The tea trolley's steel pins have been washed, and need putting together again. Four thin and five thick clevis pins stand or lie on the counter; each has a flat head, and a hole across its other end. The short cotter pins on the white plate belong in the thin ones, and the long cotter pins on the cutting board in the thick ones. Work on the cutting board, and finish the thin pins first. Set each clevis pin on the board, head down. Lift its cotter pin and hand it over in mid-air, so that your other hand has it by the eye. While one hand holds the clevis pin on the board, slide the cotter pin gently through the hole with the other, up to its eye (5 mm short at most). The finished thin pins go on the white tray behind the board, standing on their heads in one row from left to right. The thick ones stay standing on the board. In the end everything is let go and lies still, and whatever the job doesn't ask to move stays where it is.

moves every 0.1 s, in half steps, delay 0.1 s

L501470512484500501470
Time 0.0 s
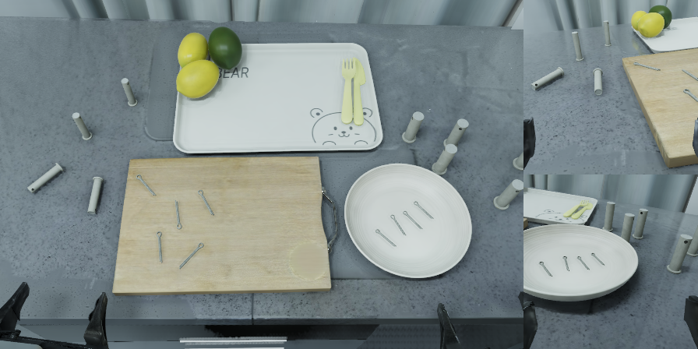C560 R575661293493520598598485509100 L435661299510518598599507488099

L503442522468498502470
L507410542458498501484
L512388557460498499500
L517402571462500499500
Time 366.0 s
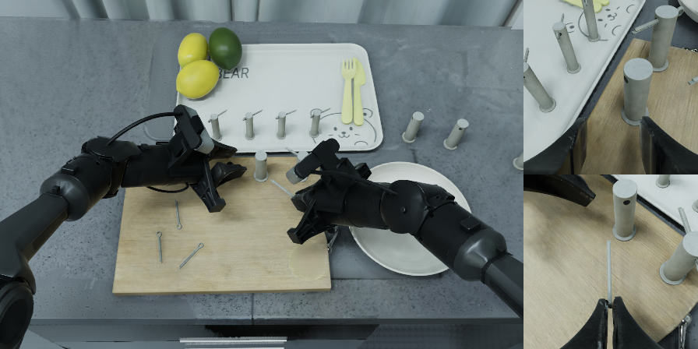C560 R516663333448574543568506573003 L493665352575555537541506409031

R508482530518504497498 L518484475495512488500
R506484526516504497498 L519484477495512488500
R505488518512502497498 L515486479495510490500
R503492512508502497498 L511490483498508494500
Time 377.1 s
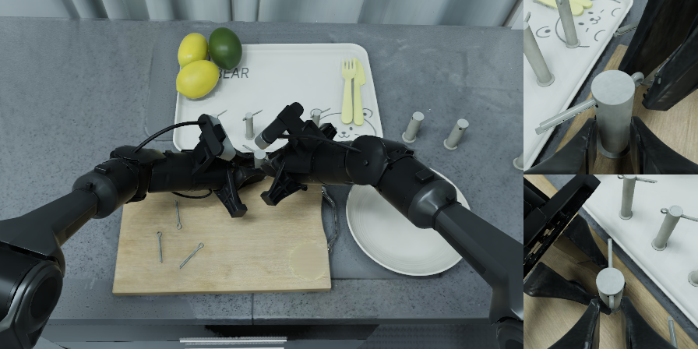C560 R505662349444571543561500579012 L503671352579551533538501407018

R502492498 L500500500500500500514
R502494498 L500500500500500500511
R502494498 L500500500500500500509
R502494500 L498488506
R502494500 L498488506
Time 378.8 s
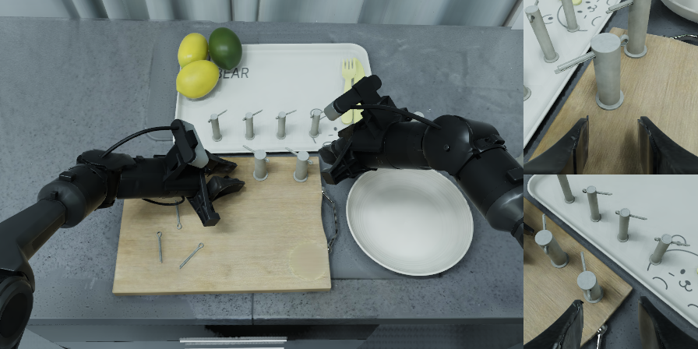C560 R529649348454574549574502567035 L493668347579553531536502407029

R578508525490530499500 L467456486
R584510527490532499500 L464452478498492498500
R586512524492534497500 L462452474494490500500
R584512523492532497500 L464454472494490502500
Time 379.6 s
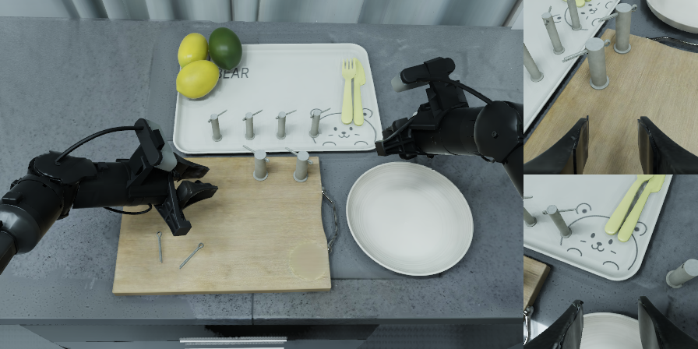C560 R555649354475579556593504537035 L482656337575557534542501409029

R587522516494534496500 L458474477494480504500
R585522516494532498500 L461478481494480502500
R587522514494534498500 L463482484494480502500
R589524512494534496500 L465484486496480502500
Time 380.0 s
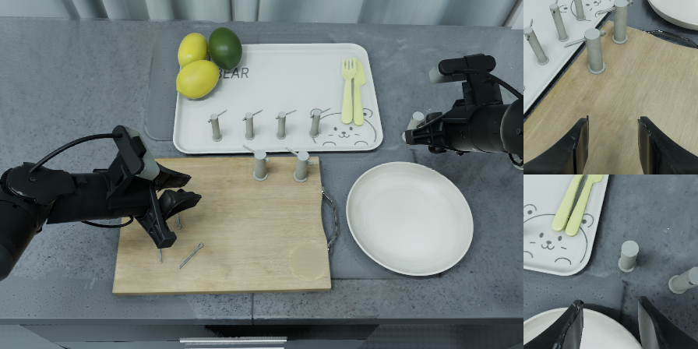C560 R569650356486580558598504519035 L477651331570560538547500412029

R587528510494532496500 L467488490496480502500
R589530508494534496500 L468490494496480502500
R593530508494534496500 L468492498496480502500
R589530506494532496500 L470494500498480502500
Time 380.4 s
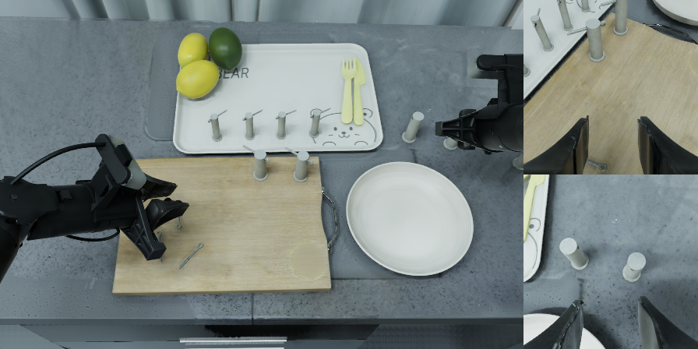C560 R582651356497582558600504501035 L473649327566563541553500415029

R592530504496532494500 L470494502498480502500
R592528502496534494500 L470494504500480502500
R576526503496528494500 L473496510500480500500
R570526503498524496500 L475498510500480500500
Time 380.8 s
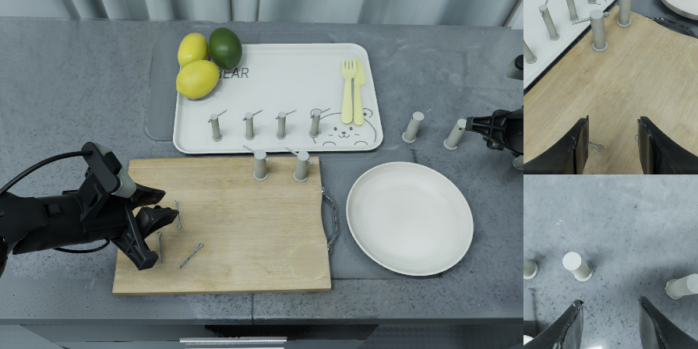C560 R596653355508583555598503482035 L470647323563564544557501418029

R564524504498520496500 L475498512500482500500
R554522504498516494500 L477498514500484500500
R548522505500514494500 L477498516500484500500
R542520505500512494500 L479498515500482500500
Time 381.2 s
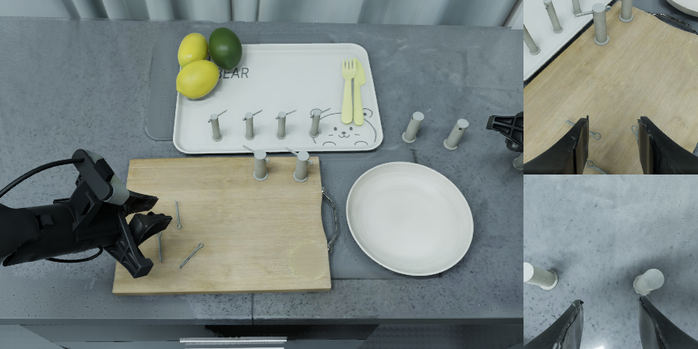C560 R605654354515584553595502469035 L468646320561565546560500420029

R538520505500510494500 L479500517500482500500
R534522506500508494500 L479500519500484500500
R532522506500506494500 L481500521502484500500
R530524506498506494500 L481500521502484500500
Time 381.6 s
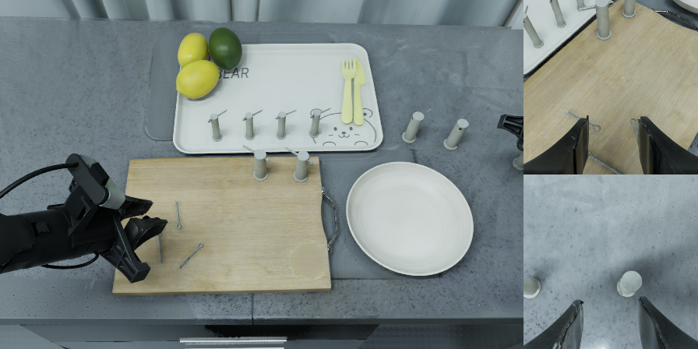C560 R609654353518583552593502464035 L467646319559566547562500422029

R524524506498504494500 L481500523502486498500
R522526507498504494500 L482498525502486500500
R522526507498504494500 L479498523502484500500
R520526507498502494500 L483498523504486500500
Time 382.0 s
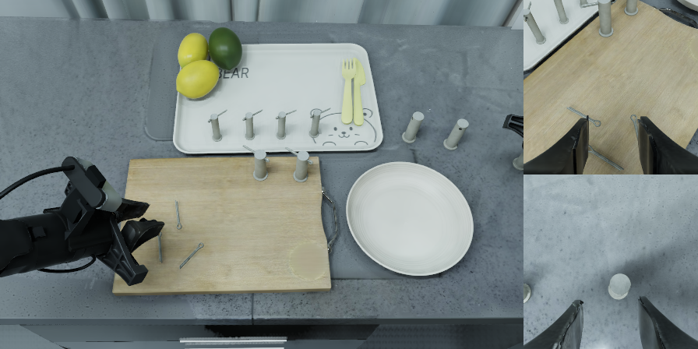C560 R611655353520583552592502461035 L466646318557567548563500423029

R516524507498500494500 L486500525504486498500
R513522507498500494500 L486500527502488498500
R513522507498498494500 L486500529502488498500
R511522507498498494500 L486500531504488498500
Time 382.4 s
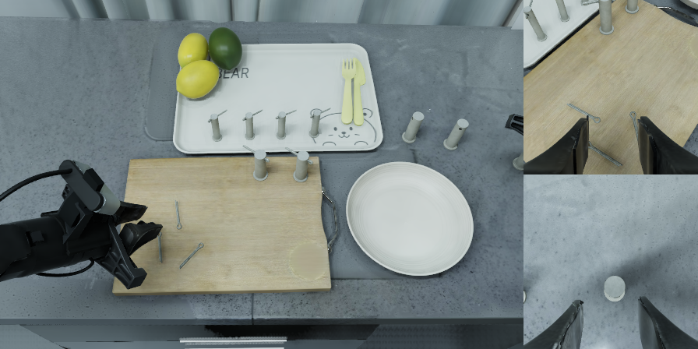C560 R612656353521583551592502460035 L465646317557567548564501423029

R508518505 L488498531504488498500
R506512502 L490498529504490498500
R502504500 L493500522502492498500
L495500514
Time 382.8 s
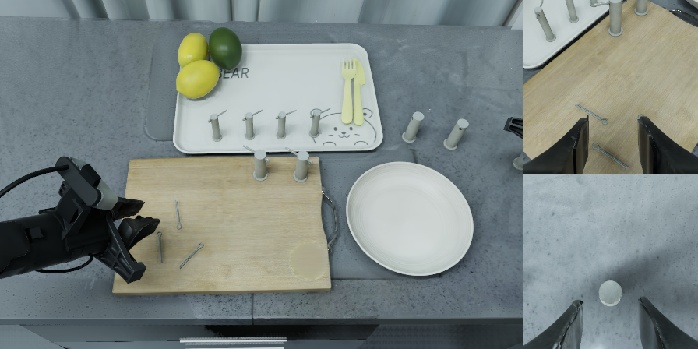C560 R614658354522583551592500460035 L464646320555566551567501426029

L499498508
L500496502
hold
hold
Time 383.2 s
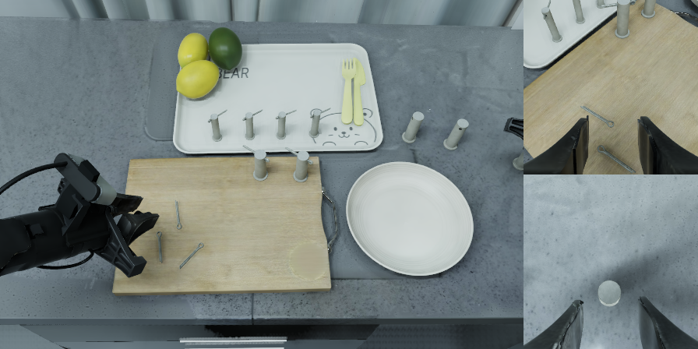C560 R614658354522583551592500460035 L464646321555565552568501427029

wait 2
R504514506506510498500
R509528511512516493500
R507524512512516495500
R503524516510510495500
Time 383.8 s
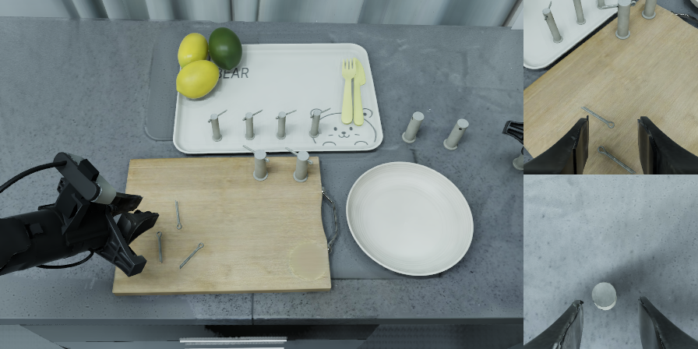C560 R615661354527581552590499456035 L464646321555565552568501427029

R501522516510506495500
R499522516508504497500
R499520514506502498500
R499516512
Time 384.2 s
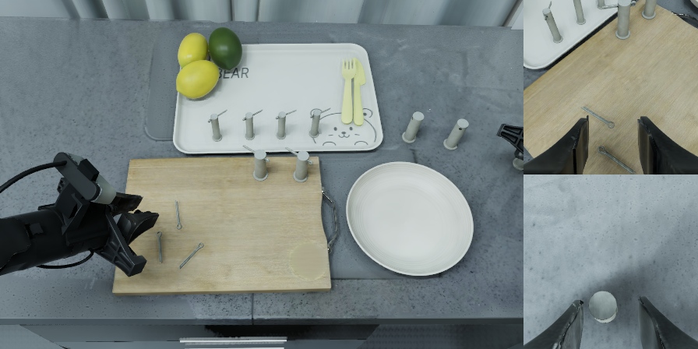C560 R616665356531578554587500451035 L464646321555565552568501427029

R497516510504500498500
R497510508
R497510508
R499512510
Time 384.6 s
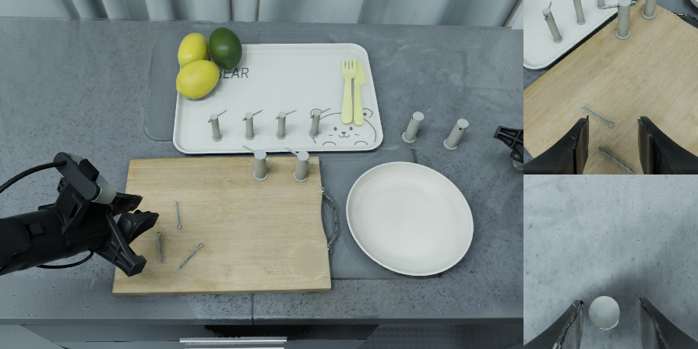C560 R616667357532577555587499451035 L464646321555565552568501427029

R499510508
R498506504
R496502502
hold
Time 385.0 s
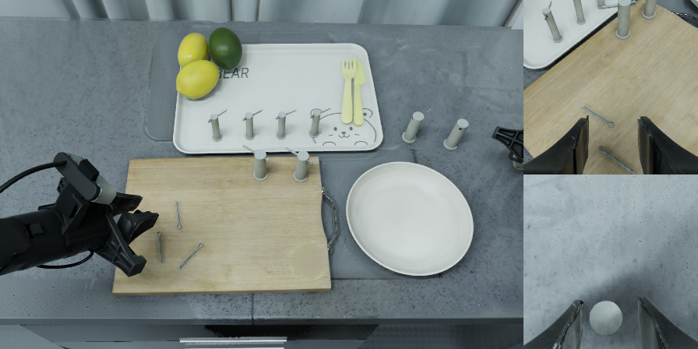C560 R616669358532577555587500451035 L464646321555565552568501427029

hold
hold
hold
hold
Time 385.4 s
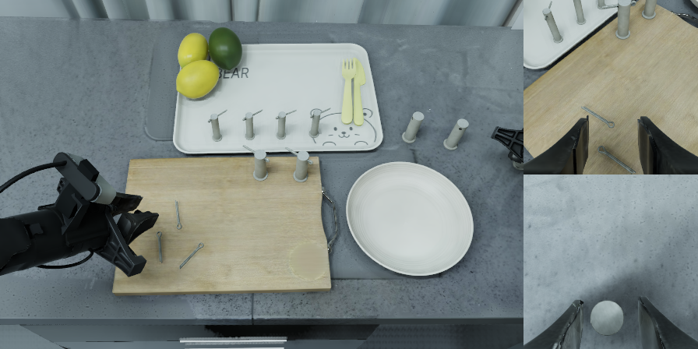C560 R616669358532577556587499451035 L464646321555565552568501427029

hold
hold
hold
R500500500500500500464
R500500500500500500464
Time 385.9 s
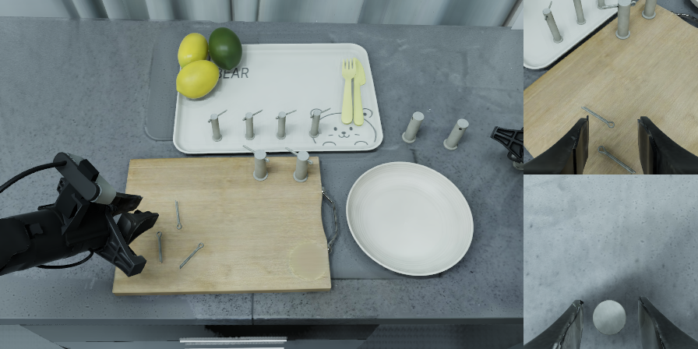C560 R616669358532577556587499451029 L464646321555565552568501427029

R500500500500500500478
R502500500500500500482
R502500500500500500482
R500500500500500500482
R505466512
R508432524504502498490
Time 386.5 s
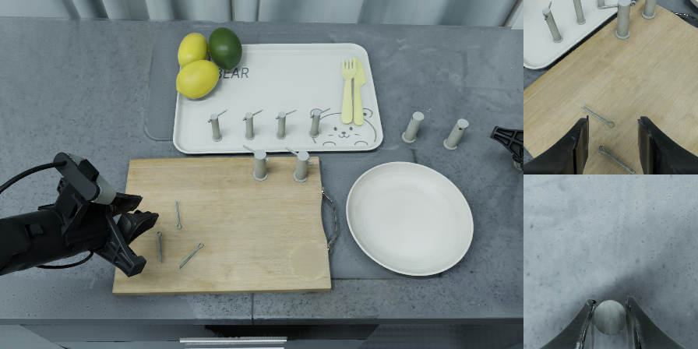C560 R616669358532577556587499451019 L464646321555565552568501427029

R501394544508500495490
R490366559512496493490
R462364565512488495490
R440372562510484495490
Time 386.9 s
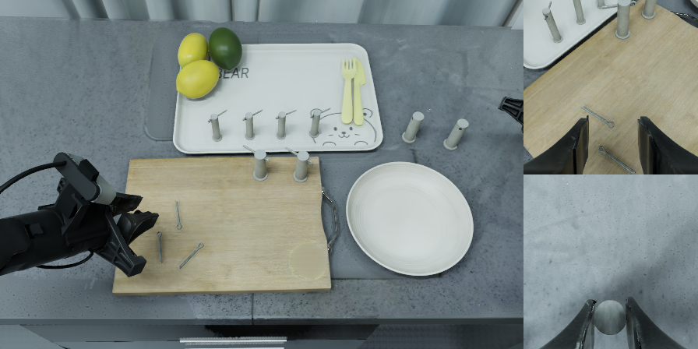C560 R616655366533575557587499451019 L464646321555565552568501427029

R425396551508482497490
R422416539508482497490
R424428533508482499490
R447442522508486499490
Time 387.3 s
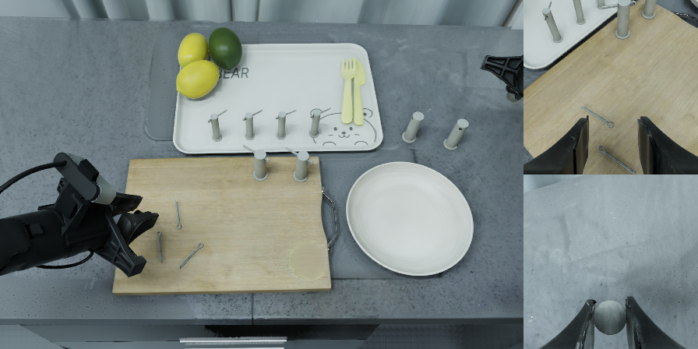C560 R604643375528573562591499459019 L464646321555565552568501427029

R443444518508486499490
R435444518508484497490
R419440521510482499490
R437446514510486499490
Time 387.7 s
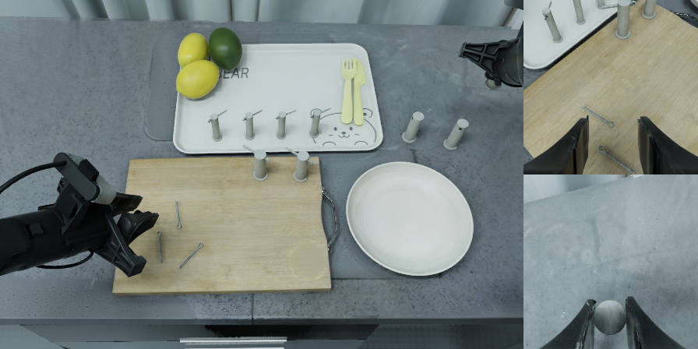C560 R595639379524573564594499466019 L464646321555565552568501427029

R435448510510484499490
R430448509508484499490
R417448512508482499490
R434452508508484499490
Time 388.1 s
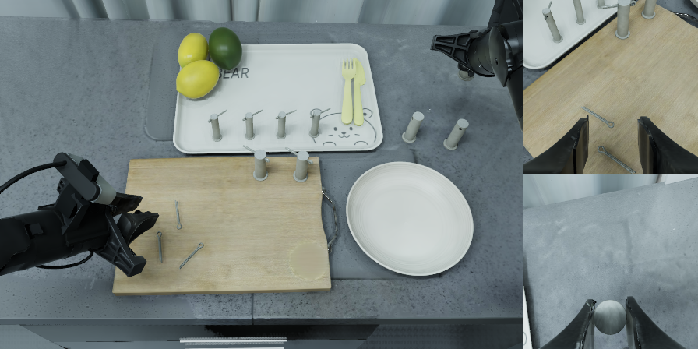C560 R583636381518573566597499474019 L464646321555565552568501427029

R432454504510484499490
R428456501510484501490
R414454502510480501490
R434454500510484501490
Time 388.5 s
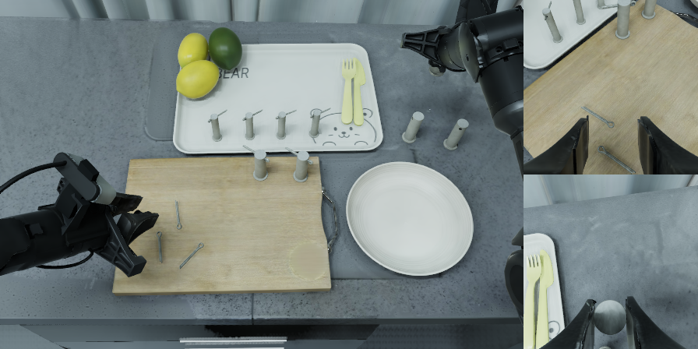C560 R572635383512573567598500482019 L464646321555565552568501427029

R430456497510484501490
R427458495508484501490
R415458494508482501490
R433458492510486501490
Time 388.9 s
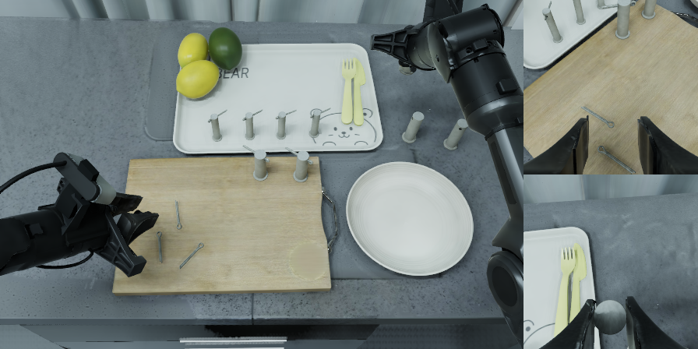C560 R559635383506573568600500490019 L464646321555565552568501427029

R431460489510484501490
R429460489510484501490
R417460487510482501490
R435460490510486501490
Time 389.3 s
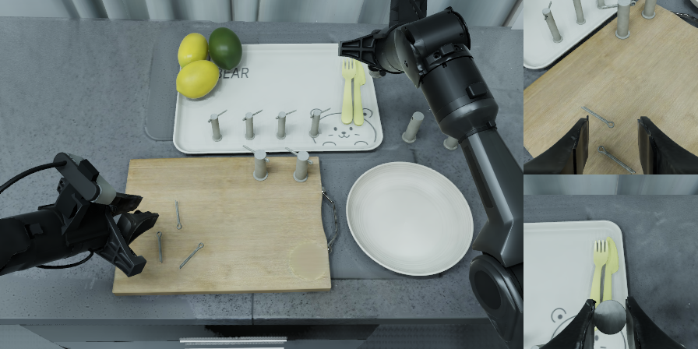C560 R547635382501574568600500499019 L464646321555565552568501427029

R435462484508484501490
R433462482508484501490
R420464479510482501490
R437462482510486503490
